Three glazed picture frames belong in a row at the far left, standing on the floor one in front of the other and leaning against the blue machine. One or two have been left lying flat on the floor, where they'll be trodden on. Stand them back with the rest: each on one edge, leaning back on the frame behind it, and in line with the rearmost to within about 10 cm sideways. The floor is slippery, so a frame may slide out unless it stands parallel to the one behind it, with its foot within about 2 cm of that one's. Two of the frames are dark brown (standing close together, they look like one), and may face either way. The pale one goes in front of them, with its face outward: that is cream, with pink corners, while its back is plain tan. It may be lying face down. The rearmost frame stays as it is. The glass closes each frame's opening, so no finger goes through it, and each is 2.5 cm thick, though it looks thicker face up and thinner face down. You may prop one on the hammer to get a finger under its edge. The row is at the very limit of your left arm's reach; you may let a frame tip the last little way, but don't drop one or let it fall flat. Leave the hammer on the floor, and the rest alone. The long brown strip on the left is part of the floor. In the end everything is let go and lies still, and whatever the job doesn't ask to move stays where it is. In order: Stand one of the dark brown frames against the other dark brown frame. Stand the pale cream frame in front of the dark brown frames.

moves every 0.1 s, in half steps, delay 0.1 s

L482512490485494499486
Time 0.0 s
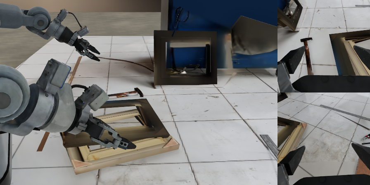C523 R491595403564558550561501421102e369505336 L460594572581557510511502401102e317535524

L463524478469490498486
L450536474462488499490
L450536480464488500500
L450534478464488500500
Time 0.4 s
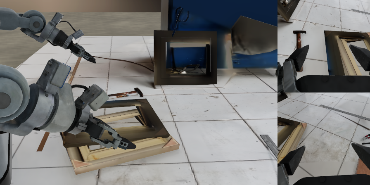C523 R491595403564558550561501421102e369505336 L453598566582557502517478404088e315534519

L450536478464486500500
L450536478462486499500e480486484
L451536476462488499500e479482495
L449538478464488500500
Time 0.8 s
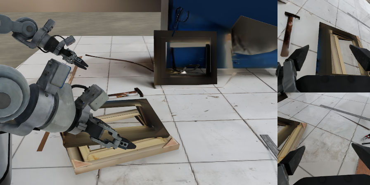C523 R491595403564558550561501421102e369505336 L444604561583555494525453415088e312533514

L449536476464488500500
L449536476464488500500
L450536478464488500500e481482506
L449536478462486499500e478478514
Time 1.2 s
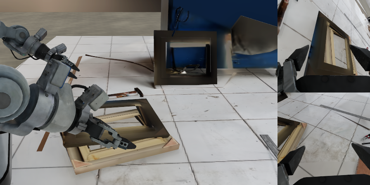C523 R491595403564558550561501421102e369505336 L436609556585550487530432434088e310531512

L445540474464488500500
L447540471464488500500
L450538474462488499500e489486513
L449536476462488499500e486482527
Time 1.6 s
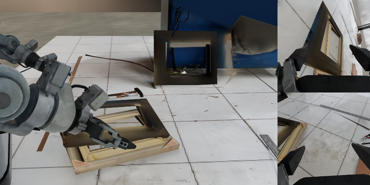C523 R491595403564558550561501421102e369505336 L427614550588544482534416457088e307529513

L445540474463490502500
L449544469463488502500
L454546473464488500500
L472530484477492498500e499490538
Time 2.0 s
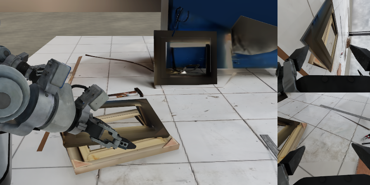C523 R491595403564558550561501421102e369505336 L417621545590538478535408483088e307527517

L491534495491496501500e503492550
L497540490
L502538488495500502500
L501530496
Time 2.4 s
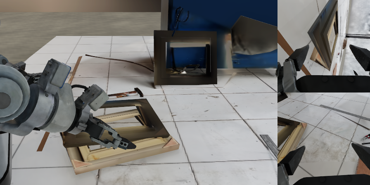C523 R491595403564558550561501421102e369505336 L417627544590538478536407488088e309528522

L501524496496498499500e513504528
L501520496e510500531
L498522493
L501518496
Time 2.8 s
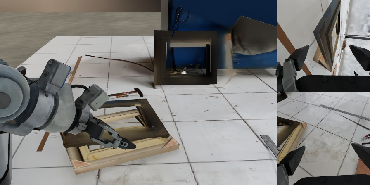C523 R491595403564558550561501421102e369505336 L417631543590537478535407490088e311529526

L503516499497500501500
L501514496e510502519
L501508496e507498517
L499506497
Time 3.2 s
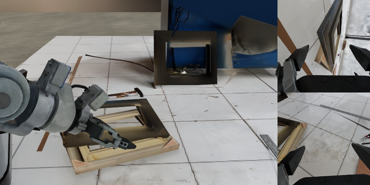C523 R491595403564558550561501421102e369505336 L417634543590537477536407491088e313530527

hold
hold
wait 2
L502504501
L504510499
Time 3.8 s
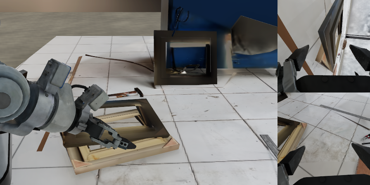C523 R491595403564558550561501421102e369505336 L418634543590537477536407491088e314530528

L505512498
L506512496
L506514496e511504512
L505512498e511502517
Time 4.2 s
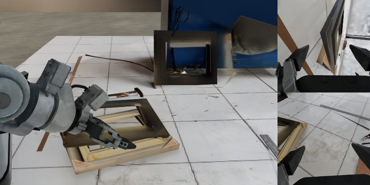C523 R491595403564558550561501421102e369505336 L419636543590537478536407491088e316532529

L501514496
L503514497
L503514499
L501514496
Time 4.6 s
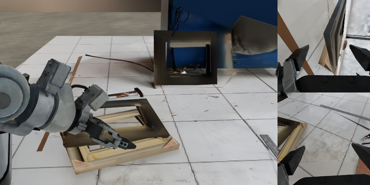C523 R491595403564558550561501421102e369505336 L420639543590537477536407491088e318533530

L501516498
L501514496
L501514498
L499516496e513504511
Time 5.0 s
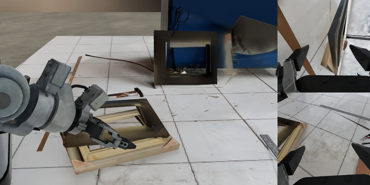C523 R491595403564558550561501421102e369505336 L420641543590537477536407491088e320534531

L499514497e511504512
L499514497
L500516500
L498518499
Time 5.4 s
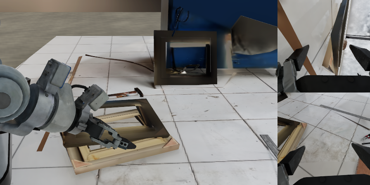C523 R491595403564558550561501421102e369505336 L421642543591535477534406491088e322535532

L500500500500500500500
L500500500
hold
hold
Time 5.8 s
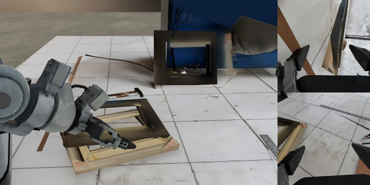C523 R491595403564558550561501421102e369505336 L421642543591535477534406491087e323536532

hold
L502500494
L504496489501500504500
L525496483
L543496481
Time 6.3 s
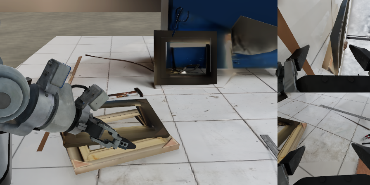C523 R491595403564558550561501421102e369505336 L423643542590538478537407491087e322536531

L555496481
L557496484
L536496487
L527496490
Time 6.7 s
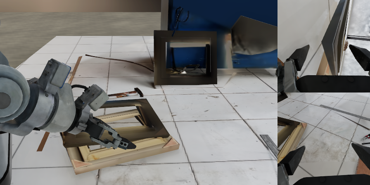C523 R491595403564558550561501421102e369505336 L432642540590537478536407491087e324537530

L527496490
L526484492
L517474493e488488511
L508464496e476480513
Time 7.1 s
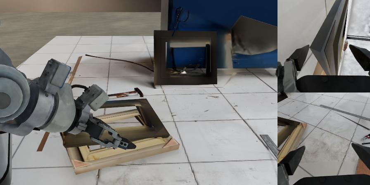C523 R491595403564558550561501421102e369505336 L436640539590538478537407491087e324537530

L504456495
L506468496
L507482498
L504492499
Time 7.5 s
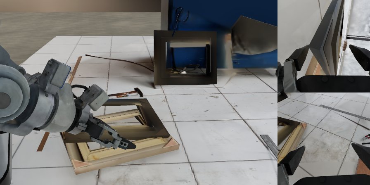C523 R491595403564558550561501421102e369505336 L436636538590538478537408491088e320534531

L504494499
L504494501
L502494501
L502494501
L503496499
hold
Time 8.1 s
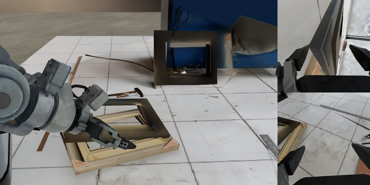C523 R491595403564558550561501421102e369505336 L436635538590537478536407491088e320534531

hold
hold
L497492501500500500460
L497486501500500500460
L495476502500500500460
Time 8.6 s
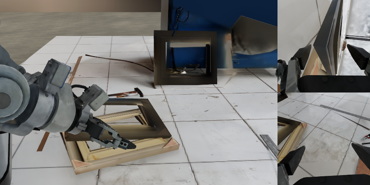C523 R491595403564558550561501421102e369505336 L436634538590537478536407491060e319533531

L496466501500500500460
L498450499500500500460
L503438497500500500463
L506428496502500501465e461454520
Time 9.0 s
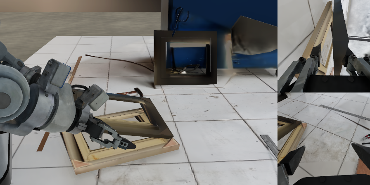C523 R491595403564558550561501421102e369505336 L437624539591536478535407492034e313528533

L510418495502502501466e462448525
L514410490502504501468
L517404489500502500470
L531404502511508506472
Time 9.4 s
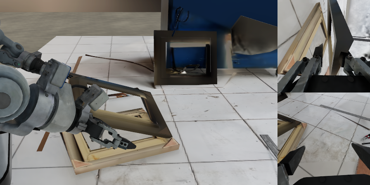C523 R491595403564558550561501421102e369505336 L439606538591536478535407492025e307518538

L546408519523516512475
L556402526527520514475e511446578
L556404528527518514475e519446585
L554404528528518512490
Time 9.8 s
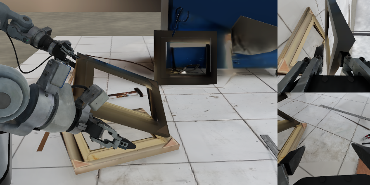C523 R491595403564558550561501421102e369505336 L449588543583550475543414472025e307508549

L554404528526518509490
L557404531525520509490
L562400535525520507490e560434593
L573402541523522502490e577418601
